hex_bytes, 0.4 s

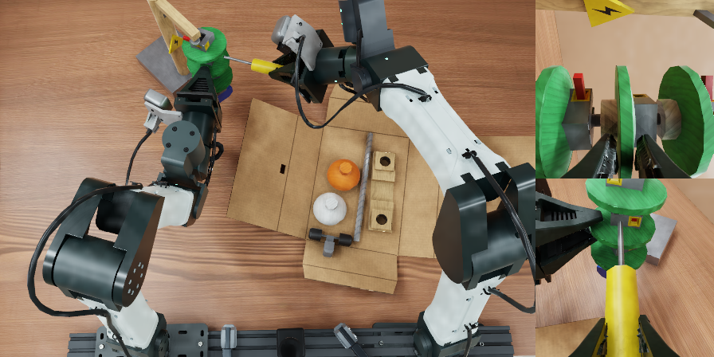R -15 688 429, -82 51 28, 32 -1 95, 20. L -147 720 439, 9 2 100, -2 -100 3, 9. Camera 890, -4 95 32, 100 5 0

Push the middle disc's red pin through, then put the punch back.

7F8802800800800800FFF7FE7F38017FB7FD80DFFF
